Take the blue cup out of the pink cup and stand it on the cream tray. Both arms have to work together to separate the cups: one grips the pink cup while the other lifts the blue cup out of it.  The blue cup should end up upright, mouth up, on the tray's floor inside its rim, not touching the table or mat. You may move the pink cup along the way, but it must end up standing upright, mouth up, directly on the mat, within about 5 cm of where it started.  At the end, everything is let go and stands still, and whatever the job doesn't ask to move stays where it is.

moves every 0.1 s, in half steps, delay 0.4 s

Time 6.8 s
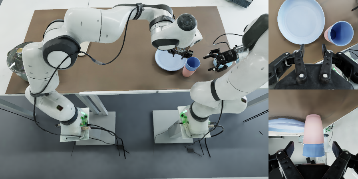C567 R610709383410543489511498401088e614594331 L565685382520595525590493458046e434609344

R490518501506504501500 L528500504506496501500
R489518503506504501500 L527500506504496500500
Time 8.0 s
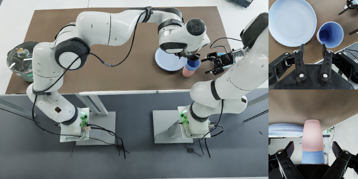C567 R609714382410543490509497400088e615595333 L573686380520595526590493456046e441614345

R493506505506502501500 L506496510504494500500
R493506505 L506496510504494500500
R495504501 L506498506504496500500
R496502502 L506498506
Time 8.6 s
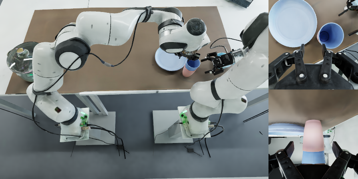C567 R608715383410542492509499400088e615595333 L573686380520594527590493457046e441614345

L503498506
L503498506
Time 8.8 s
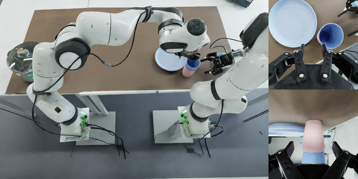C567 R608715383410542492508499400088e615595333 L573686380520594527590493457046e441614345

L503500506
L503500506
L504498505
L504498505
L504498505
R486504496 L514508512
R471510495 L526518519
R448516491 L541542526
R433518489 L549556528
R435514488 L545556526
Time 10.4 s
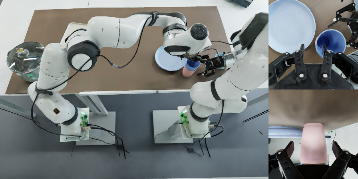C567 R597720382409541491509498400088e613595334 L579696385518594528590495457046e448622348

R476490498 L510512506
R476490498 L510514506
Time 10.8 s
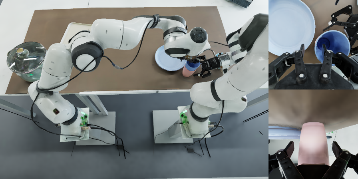C567 R592721381409541491509499400088e612594332 L580701385518594527590495458046e450625349

R480490498 L507512504
R487488499 L507506504
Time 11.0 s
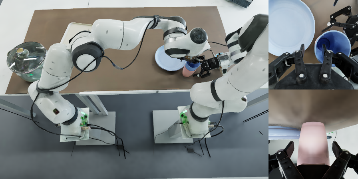C567 R591721381409541491509499400088e612594332 L580702385518594528590495458046e450625349

R491488499 L505502503
R493488500 L504498505
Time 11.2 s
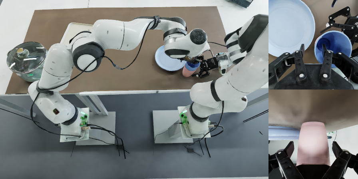C567 R589721381409541491509499400088e611594331 L580704385518594528590495458046e451626349

R493488500 L504498505
R493486500 L504498505
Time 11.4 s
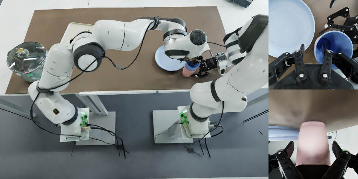C567 R588722380409541491509499400088e611594331 L581705385518594527590495458046e451626349

R493486500 L504498505
R496488500 L504498505
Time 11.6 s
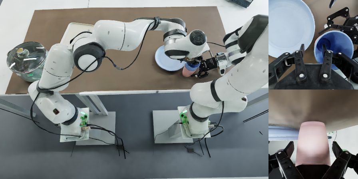C567 R588722380409541491509499400088e611594331 L581705385518594527590495458046e451626349

R496490500 L503498502
R497492501
R497492501
R497492501
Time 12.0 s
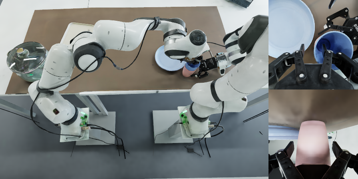C567 R588721380409542492509500400088e611594330 L581705386519594528591495458046e451626349

R497492501
R497492501
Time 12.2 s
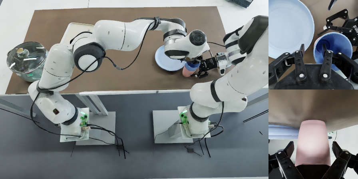C567 R587721380410542492509500400088e611594330 L581705386519594528591494458046e451626349

R497492501
R497492501
R497494501
R498496499
hold
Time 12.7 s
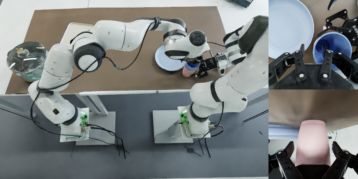C567 R587721380410542492509500400088e611593329 L582705386519594528591494458046e451626349

hold
R501500498500500500460 L497500501500500500460
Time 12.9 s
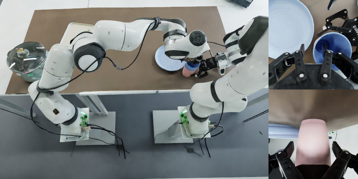C567 R587720381410542492509500400088e610593329 L582705386519594528591494458046e451626349

R503502499500500500460 L497500501500500500460
R503500499500500500460 L497498501500500500460
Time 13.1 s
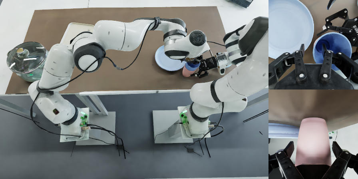C567 R587720381410542492509500400088e610593328 L582705386519594528591494458046e451626349

R503500499500500500460 L497498501500500500468
R503500499500500500460 L497498501500500500483
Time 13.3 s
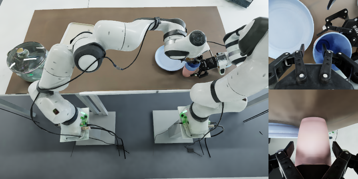C567 R587720380410542492509500400087e610593328 L582705386519594528591494458046e451626349

R504500498500498500460 L491500504501498503493
R504500498 L493498505501498503493
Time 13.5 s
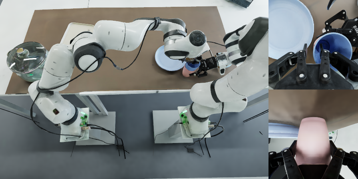C567 R587720380410542492509500400073e610593328 L582705386519594528591494458018e451626349

L493498505501500503493
L493498505
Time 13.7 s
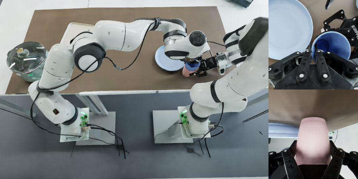C567 R587720381410542493508500400073e610593328 L582705385520594528590493458008e451626349

L494498503
L494498503
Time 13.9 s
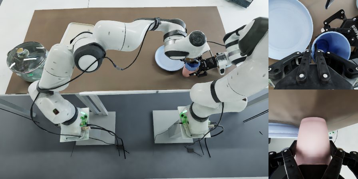C567 R587720381410542493508500400073e610593328 L582705386520594528591493458008e451626349

L494498503
L494490503
L494484503
L494468503
L494452503
L495434501
L495422501
L496414500
L497418498
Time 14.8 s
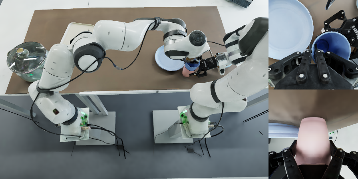C567 R587720381410542493508500400073e610593328 L582704386520594529591493458008e451626349

L499426497495504504493
L499448497494504503493
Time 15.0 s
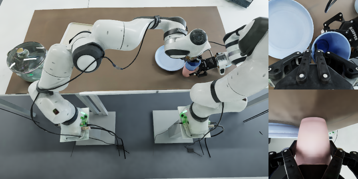C567 R587720381410542492508500400073e610593328 L582700386520593530591494459008e450625348

L502458497494504503493
L502466497492506502493
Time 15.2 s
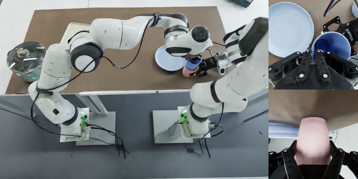C567 R587720381410543492509500400073e610593328 L581695386520593531591494459008e450623347

L503468490492506502493
L505470487492508502493
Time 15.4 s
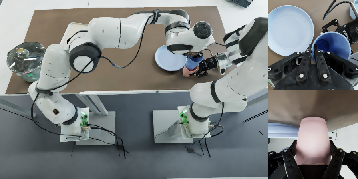C567 R587720380410543492509500400073e610593328 L581689386520593532591494460008e449622346

L505470484492508502493
L505470484492508502493
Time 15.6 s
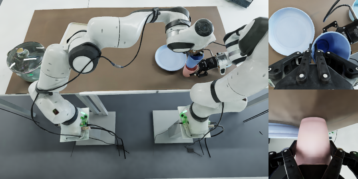C567 R587720380410543492509500400073e610593327 L581686387519593532592495461008e449622346

L505470484492506502493
L505472484492506502493
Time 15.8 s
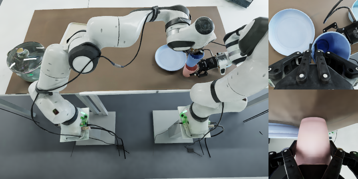C567 R587720380410543492509500400073e610593327 L581685388519593532592495461008e449622346

L505478484492506502493
L505484484491508504493
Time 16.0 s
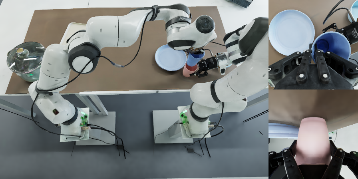C567 R587720380410543492509500400073e610593327 L581684388519593533592495461008e449622345

L504490486491508504493
L504492486491508504493
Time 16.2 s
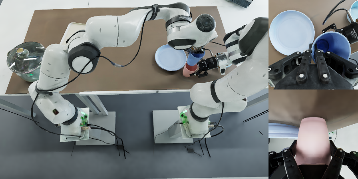C567 R587720380410543492509500400073e610593327 L581682388519592533592495461008e449621345

L506494485492508502493
L506494485490508501493
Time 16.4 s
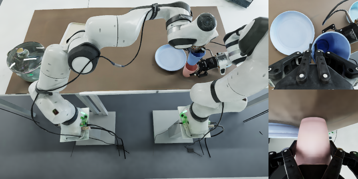C567 R587720380410543492509500400073e610593327 L581681388519592533592495461008e449621345

L506494485490508501493
L506494485490508501493
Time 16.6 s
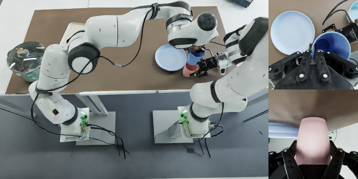C567 R587720380410543492509500400073e610593327 L580680388519593533592495461008e449621345

L507494488492508502493
L507494488492508502493
L506494490493506500493
L506496490493504500493
L506498490495504501493
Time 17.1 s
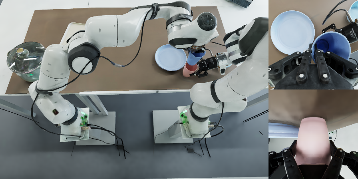C567 R587720380410543492509500400073e610593328 L580680387519593532592495460008e449621345

L505498491495504501493
L505498491495504501493
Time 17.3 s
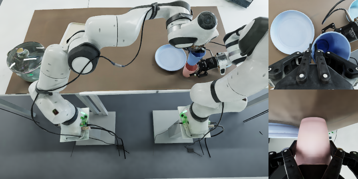C567 R587720380410542492509500400073e610593328 L580680387519593531591495460008e449621345

L505498491495504501493
L505498491495504501493
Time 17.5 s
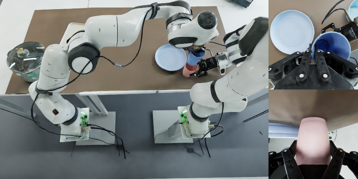C567 R587720380410542492509500400073e610593328 L580680387519593531591495460008e449621345

L505498491495504501493
L506498494495504501493
L506500497
L506502497
L507506500
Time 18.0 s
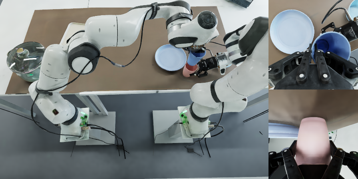C567 R587720380410542492509500400073e610593328 L580680387519593531591495460008e449621345

L507506500
L507506500
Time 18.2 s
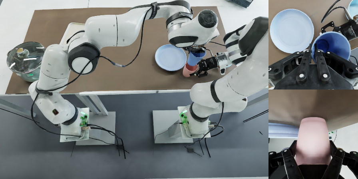C567 R587720380410542492509500400073e610593328 L580679386519594530591495459008e450621345

R499500502500502500515 L484508507498496499493
R499500502500502500515 L461510515498490499493
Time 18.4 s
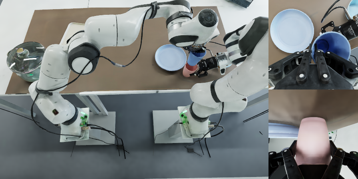C567 R587720380410542492509500400073e610593328 L580679386519594529591495459008e450621345

R499500502500502500515 L433510524498482499493
R499500502500502500509 L408510532500476500493
L391506532501472498493
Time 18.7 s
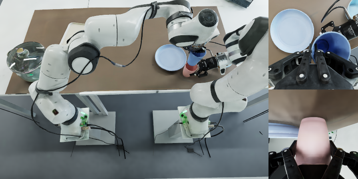C567 R587720380410542492509500400073e610593328 L580679386519594529591495459008e449621345

L405504521504476498493
R508500502 L399506518504476498493
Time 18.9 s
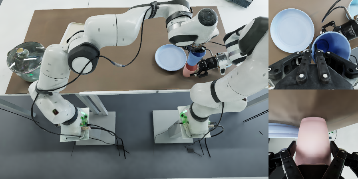C567 R587720380410542492509500400084e610593328 L579679387518594529591495460008e449621345

R519498504 L396510516505474499493
R528498504 L390512519504472498493
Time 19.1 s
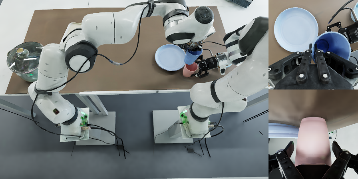C567 R587720380410542492509500400088e610593328 L574680390516595528593495464008e446618346

R529498503 L406512515504476498493
R544496500 L402512518504476498493
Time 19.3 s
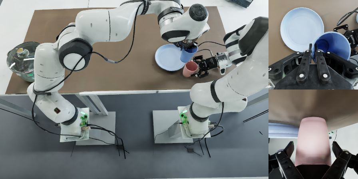C567 R587720380410542492509500400088e610593328 L567679393515595529595495470008e441614345

R557494498 L398512520505474499493
R571492497 L390514522505470499493
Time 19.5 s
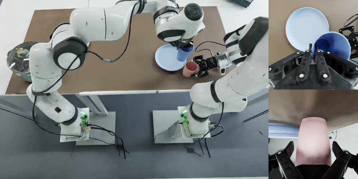C567 R588720381410543492509501400088e610593328 L561680394513595530597495475008e437610344

R564494493 L407512518505474499493
R561486491 L404510519504474498493
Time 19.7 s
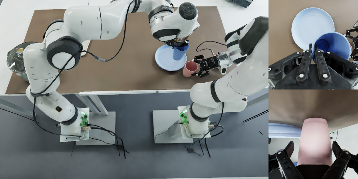C567 R590719382410543494507501400088e611593328 L556680396511595530598495480008e433608343

R557478489497494501500 L399510518505474496493
R559468490497494501500 L390512522505472496493
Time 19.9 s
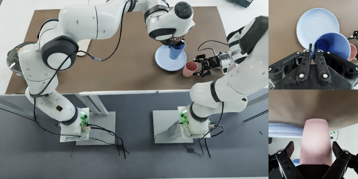C567 R594719383410543494507501400088e612594329 L550680398509595531599495485008e430605341

R550472490498494499500 L407512518506476497493
R545462489 L401512519505474499493
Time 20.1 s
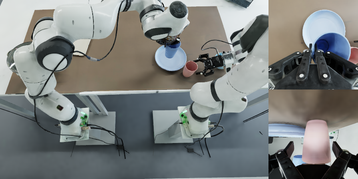C567 R597718383410542495506501400088e612594330 L545681400508595531599495489008e428604339

R538454487497496498500 L400512517505474499493
R535442488495496497500 L391512520505472499493
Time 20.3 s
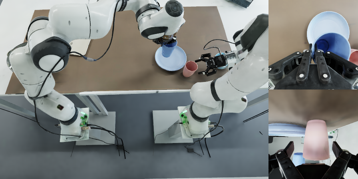C567 R601716383409542494507501400088e613594331 L539681402506595531600495496008e424601337

R529448486495498497500 L408512516506476497493
R524450486495498497500 L405510517506474497493
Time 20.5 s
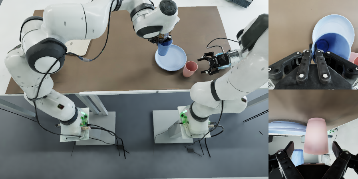C567 R603714384409542494507502400088e614594331 L534681404505595532600495500008e422600335

R519456483496498495500 L401512515506474497493
R518456480496498495500 L392514519506472497493
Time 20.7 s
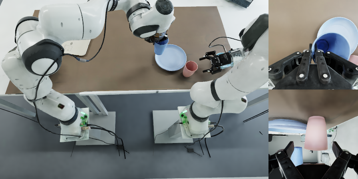C567 R605712384409541494508502400088e614594330 L528681406503595532600496505008e420598333

R515464481496498495500 L409512514506476497493
R513472482496498495500 L404512514505474499493
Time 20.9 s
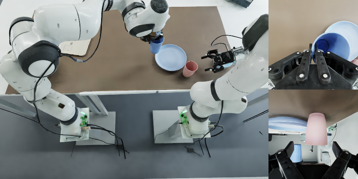C567 R607709385409541493508502400088e614594329 L522682408501595532599496510008e418597330

R511482481496498495500 L402512513505474499493
R508486482496498495500 L393514517505472499493
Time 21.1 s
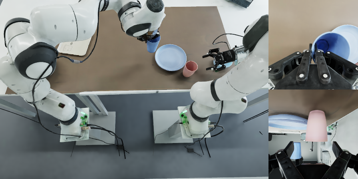C567 R608706385409541493508502400088e614594328 L517682410499595532599496515008e416596328

R507488481496498495500 L410514513505476499493
R507488481496500495500 L407512513506476497493
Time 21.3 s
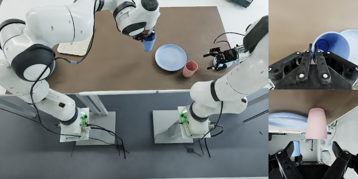C567 R609704385409541493508502400088e613593327 L511682412497595532598496520008e414595326

R507488481496500495500 L405512512506474497493
R507488481496500495500 L396514516506472497493
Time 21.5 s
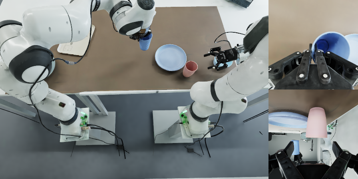C567 R609704385409541493508502400088e613593326 L504683414495595532596496527008e412594323

R507488481496498495500 L411514511506476497493
R507488481496498495500 L409514510506476497493
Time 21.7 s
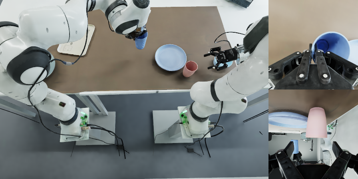C567 R609704385409541493508502400088e613593326 L499683416493595532595496530008e411594322

R505488484 L406514511505474499493
R504490486 L398514513505472499493
